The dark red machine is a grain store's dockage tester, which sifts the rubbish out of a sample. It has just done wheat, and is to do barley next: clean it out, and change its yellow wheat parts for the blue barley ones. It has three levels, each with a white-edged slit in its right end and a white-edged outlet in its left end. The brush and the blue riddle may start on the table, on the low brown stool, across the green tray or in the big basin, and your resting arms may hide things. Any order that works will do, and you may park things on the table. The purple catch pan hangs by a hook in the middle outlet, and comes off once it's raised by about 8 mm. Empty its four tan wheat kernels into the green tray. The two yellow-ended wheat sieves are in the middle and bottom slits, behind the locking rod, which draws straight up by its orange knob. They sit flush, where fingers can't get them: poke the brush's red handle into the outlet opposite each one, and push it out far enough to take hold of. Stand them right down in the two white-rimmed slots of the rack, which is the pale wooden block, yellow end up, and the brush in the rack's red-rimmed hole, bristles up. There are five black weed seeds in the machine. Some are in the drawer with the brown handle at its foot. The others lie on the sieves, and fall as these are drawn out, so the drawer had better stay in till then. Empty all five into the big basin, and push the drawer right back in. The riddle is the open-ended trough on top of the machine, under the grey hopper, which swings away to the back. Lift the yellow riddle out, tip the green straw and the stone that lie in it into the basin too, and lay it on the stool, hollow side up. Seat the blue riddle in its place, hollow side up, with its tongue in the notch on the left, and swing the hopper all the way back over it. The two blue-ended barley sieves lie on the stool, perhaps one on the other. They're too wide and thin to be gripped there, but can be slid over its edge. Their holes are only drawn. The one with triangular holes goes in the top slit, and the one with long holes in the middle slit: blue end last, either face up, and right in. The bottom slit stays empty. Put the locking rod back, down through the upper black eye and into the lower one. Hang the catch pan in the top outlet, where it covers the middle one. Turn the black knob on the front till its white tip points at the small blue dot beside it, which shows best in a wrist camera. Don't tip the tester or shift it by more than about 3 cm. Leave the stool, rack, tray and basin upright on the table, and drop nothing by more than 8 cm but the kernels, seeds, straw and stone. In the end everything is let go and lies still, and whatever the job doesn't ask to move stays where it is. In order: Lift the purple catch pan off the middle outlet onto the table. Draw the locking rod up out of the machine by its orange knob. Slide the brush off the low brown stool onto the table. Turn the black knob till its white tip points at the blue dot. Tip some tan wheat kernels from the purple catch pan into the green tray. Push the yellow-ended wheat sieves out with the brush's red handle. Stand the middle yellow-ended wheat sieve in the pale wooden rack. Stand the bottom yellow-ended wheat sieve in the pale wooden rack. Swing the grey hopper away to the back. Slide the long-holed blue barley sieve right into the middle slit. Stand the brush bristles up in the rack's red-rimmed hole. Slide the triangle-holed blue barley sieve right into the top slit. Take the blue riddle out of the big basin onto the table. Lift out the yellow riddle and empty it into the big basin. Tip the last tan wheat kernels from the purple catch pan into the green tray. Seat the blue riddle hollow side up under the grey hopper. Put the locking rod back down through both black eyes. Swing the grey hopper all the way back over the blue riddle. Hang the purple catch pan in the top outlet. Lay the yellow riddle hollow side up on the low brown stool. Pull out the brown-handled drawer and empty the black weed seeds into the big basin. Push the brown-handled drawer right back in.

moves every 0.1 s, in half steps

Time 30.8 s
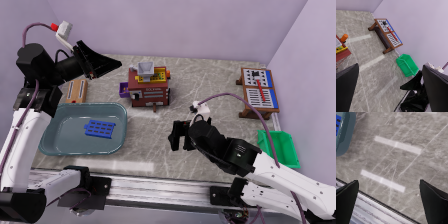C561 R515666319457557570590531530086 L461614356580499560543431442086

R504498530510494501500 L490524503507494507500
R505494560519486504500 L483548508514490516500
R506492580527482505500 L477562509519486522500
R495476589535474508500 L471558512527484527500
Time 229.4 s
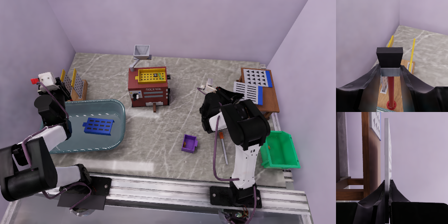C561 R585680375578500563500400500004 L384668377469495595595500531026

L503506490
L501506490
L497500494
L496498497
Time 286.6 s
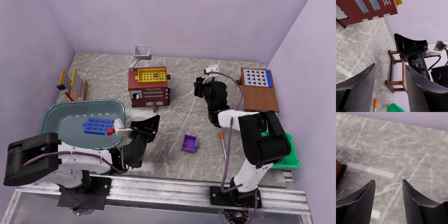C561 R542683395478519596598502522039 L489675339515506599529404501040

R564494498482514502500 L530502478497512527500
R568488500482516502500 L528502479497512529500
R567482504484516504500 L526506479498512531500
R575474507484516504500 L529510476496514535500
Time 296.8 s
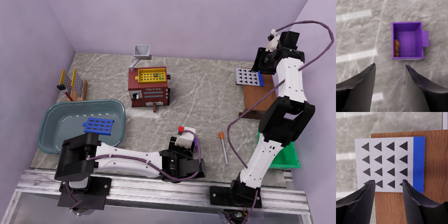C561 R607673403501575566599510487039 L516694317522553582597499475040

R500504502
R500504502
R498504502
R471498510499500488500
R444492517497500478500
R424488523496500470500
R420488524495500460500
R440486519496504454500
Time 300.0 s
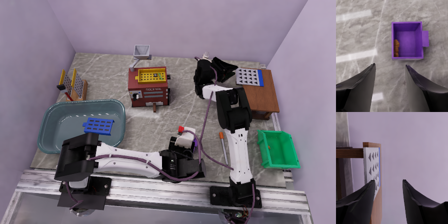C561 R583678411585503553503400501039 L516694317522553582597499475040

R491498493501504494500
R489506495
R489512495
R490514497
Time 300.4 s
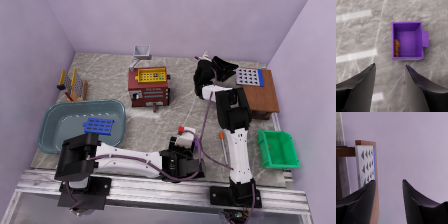C561 R583676410585500552501400499039 L516694317522553582597499475040

R492516499
R496516500
R500512502
R502504502
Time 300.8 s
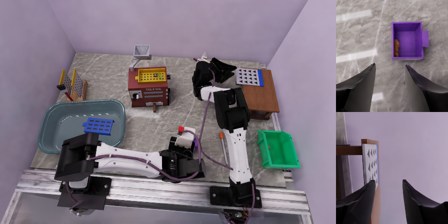C561 R582679410585500552500400500039 L516694317522553582597499475040

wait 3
R506516501504502502500
R508532501506504501500
R508552501504504502500
R510560503500504500500
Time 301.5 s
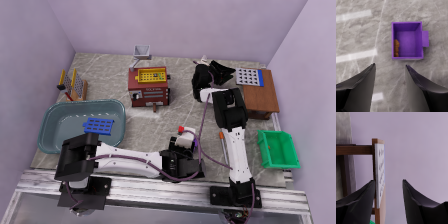C561 R582685410586501552500400502039 L516694317522553582597499475040

R510538503
R508510503506502501500
R508490503510502503500
R508482503510502503500
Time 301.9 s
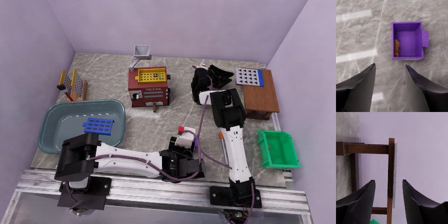C561 R582690410586502552499400504039 L516694317522553582597499475040

R508482503508502503500
R523482503510500503500
R533482504510500503500
R535482506510498503500
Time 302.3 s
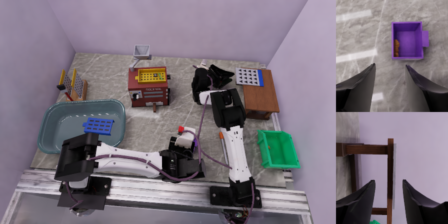C561 R583690410586501551500400502039 L516694317522553582597499475040

R535484504508498501500
R528486501506498501500
R522488497
R520488496
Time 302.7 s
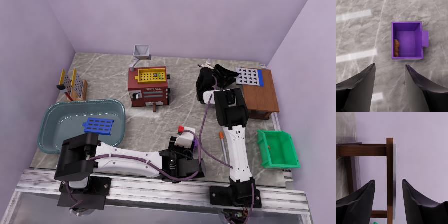C561 R589690409587501549500400502039 L516694317522553582597499475040

R518486496502498502500
R520480498
R514476500
R510476501
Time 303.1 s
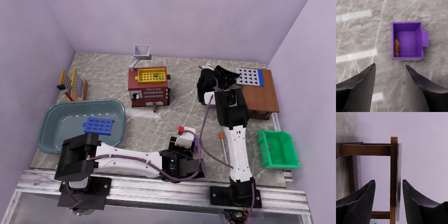C561 R590691409587501549500400502039 L516694317522553582597499475040

R508476499
R504476500
R504474500
R504474502504496502500
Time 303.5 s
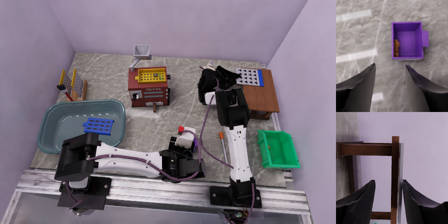C561 R591692409587502549500400503039 L516694317522553582597499475040

R504472502
R502472502506498501500
R500478502
R500492500
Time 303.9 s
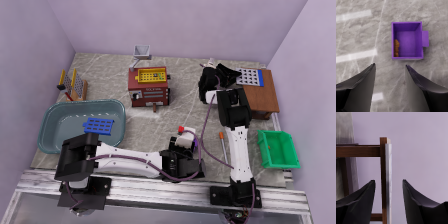C561 R591687409586501551501400500039 L516694317522553582597499475040

R500504500
R500508500
R500508500
R500508500
R500506500
R500506500
R500506500
R500506500
R500506500
R500506500498500498460 L483488510489494491500
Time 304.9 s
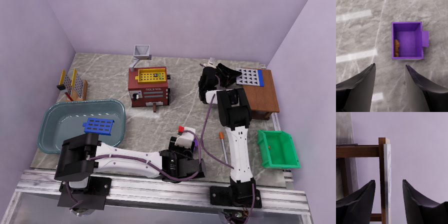C561 R591687409586501551501400500032 L516694317522553582597499475040

R500506500498500498460 L464476520478486481500
R500506500498500498474 L447464527466480472500
R500506500 L429460533462474468500
R500506500 L421472532458474473500
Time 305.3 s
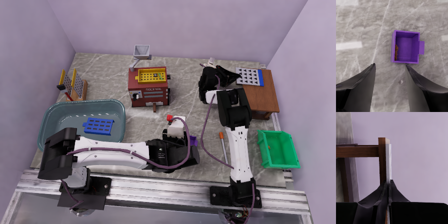C561 R591687409586501551501400500004 L512685320525558577597480483040

R500506500 L422488521455476477500
R500506500 L423498515453478479500
R500508500 L423498513451478480500
R493478493500496502496 L429498511453480479500
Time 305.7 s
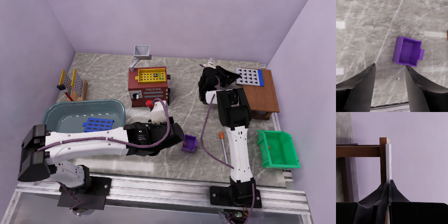C561 R591688409586500551500400500004 L503678326527567569593463500040

R486446486500494504496 L432498506455482479500
R484434482501492506496 L445508499460486485500
R471424461501486512496 L449512496462488486500
R454418449506478517496 L453512496464488488500
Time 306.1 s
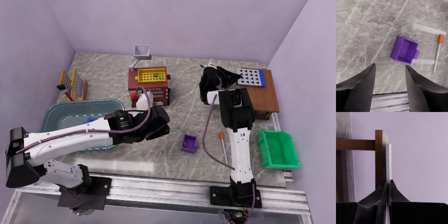C561 R591685405585504553502400504004 L496674329530573561587453513040

R438418435509472521496 L451508498464488486500
R444430452510476519496 L461512495471490491500
R444440452511474521496 L461508495469490490500
R447452448507474523496 L463508494468490488500
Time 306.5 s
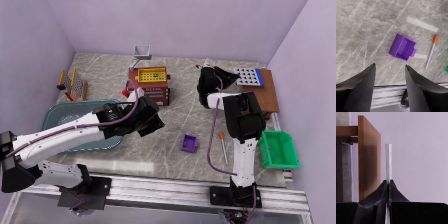C561 R583676398577509563509400502004 L491672330532577554583449523040

R445460430503472524496 L456502501464488484500
R454458449504478520496 L466500498472490487500
R448452450509476523496 L467494496470490485500
R447458446507472525496 L467490494468490482500
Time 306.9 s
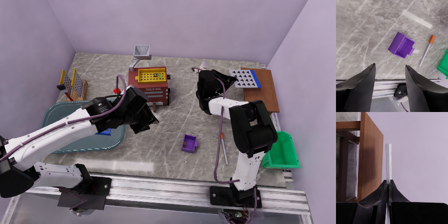C561 R577671390568514572517402503004 L486670332535581548578447534040

R448470438501472522496 L466488500468488482500
R438462435503466526496 L459474507465484476500
R430458438506464530496 L462464505464486470500
R443474448503470526496 L472468501469490474500
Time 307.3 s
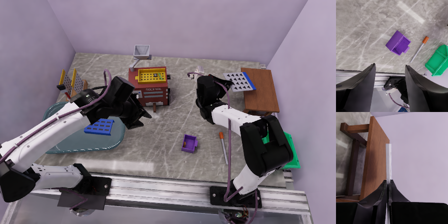C561 R568666381553520582527404506004 L478667335538583540568445548040

R439480447501468528496 L468466502466488472500
R437484447500464530496 L468464498462488470500
R428488436498458532496 L458456505457484465500
R419480433500454536496 L453454508455482463500
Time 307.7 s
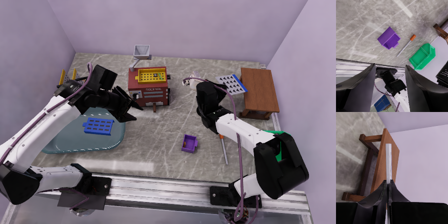C561 R560664374535526590537408512004 L471661339545583535555444562040

R417478433501452538496 L473470495462490470500
R418482435498452536496 L494488485471500479500
R417488433496452537496 L510502481478506488500
R417490433496452537496 L512504484483506492500
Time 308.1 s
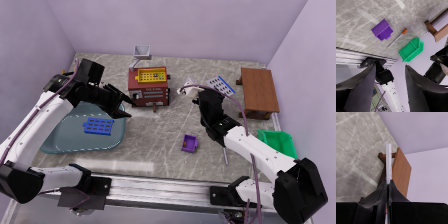C561 R549660366509528596547414521004 L468658339550582529547446570040

R417492431496452537496 L511504491487506493500
R417490431496452537496 L509504493489504493500
R415488432496450537496 L507504495491504495500
R415486432498450536496 L503502496496502497500
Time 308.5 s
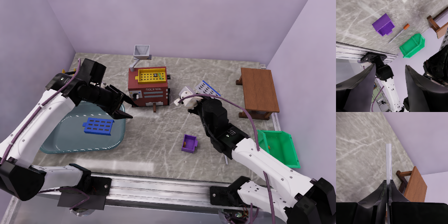C561 R538658357483528595554422533004 L469659338552582524547448571040

R413486430498450536496
R411486430498450536496
R408486435497450539496
R404488439497450539496
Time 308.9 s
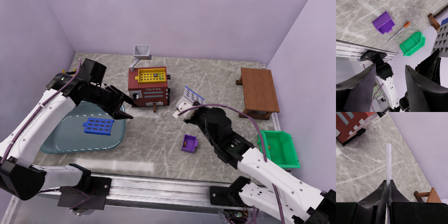C561 R526657349458525587555431547004 L469659338553581523547448571040

R399490448499450540496
R394486452501450542496
R417480464504462536496
R416480472504464536496
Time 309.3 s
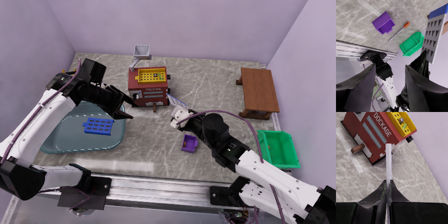C561 R514659343438520576553439559004 L469659338553581524547448571040

R418480476506468534496
R419484478504468534496
R437480479505476528496
R447474482505478528496
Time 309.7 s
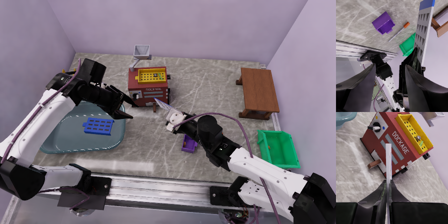C561 R504662342428515568550444566004 L469659338553581524547448571040

R454468483507482525496
R454472483505482524496
R457480481505482522496
R464482482502484520496
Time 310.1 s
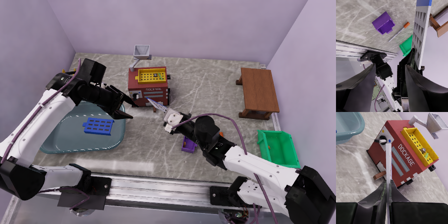C561 R499661341423510563549447569004 L469659338553581524547448571040

R468480484504486518496
R470480483502486518496
R470480483504488518496
R472480483502488516496
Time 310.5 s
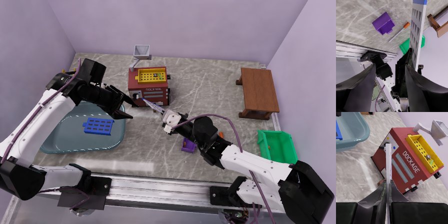C561 R496662341420506560548448571004 L469659338553581524547448571040

R478482485502490514496
R486480486501492512496
R490480487501494512496
R493480489501496510496
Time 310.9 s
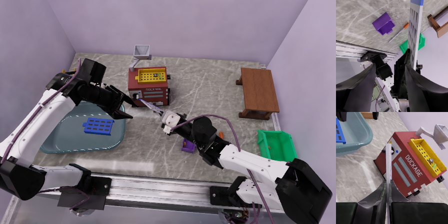C561 R494661341418505558548449572004 L469659338553581524547448571040

R493482489501496510496
R493484489501496508496
R495486489501496508496
R495490493501498506496
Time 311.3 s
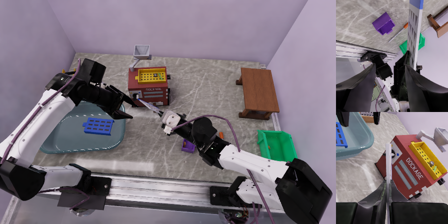C561 R494660340418503557548450572004 L469659338553581524547448571040

R499492494
R500492498
R502494500
R502496502
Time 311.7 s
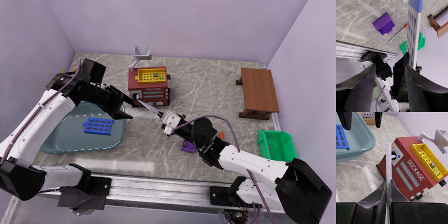C561 R493660339417502556548451573004 L469659338553581524547448571040

R502496500
R502496500
R502496500
hold
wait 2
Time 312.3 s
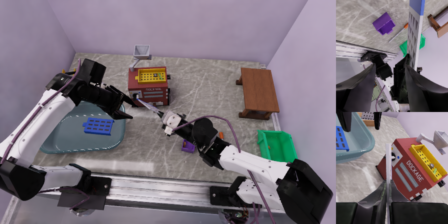C561 R493659339417501556548451572004 L469659338553581524547448571040

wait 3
L511488511496502498500
L521476522494504497500
L529464541495504495500
L534456552497504492500
L526466533497504492500
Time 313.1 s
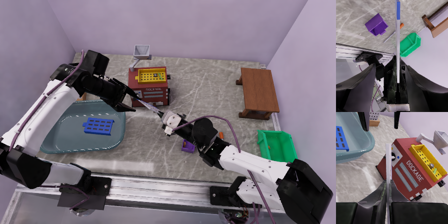C561 R493659339417501556549451572004 L472655345554581524547447571040

L518478512495504495500
L510486497494504497500
L507488495494504497500
L523498507499502494500
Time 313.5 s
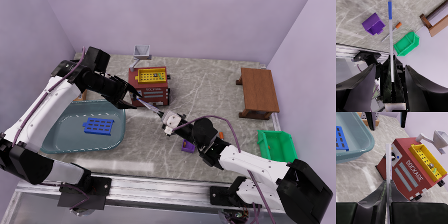C561 R493659339417501556549451572004 L473654346554581524547447571040

L534508518503500494500
L541514525505500493500
L535516524503498494500
L530526513498498498500
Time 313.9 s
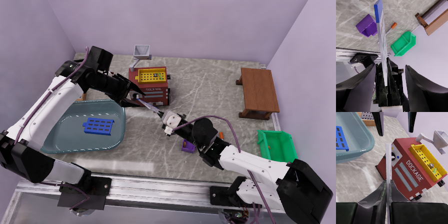C561 R493659339417501556549451572004 L476654349557578526546444569040

L523532503494498501500
L522532497492500501500
L520534496492500501500
L518534498492500503500
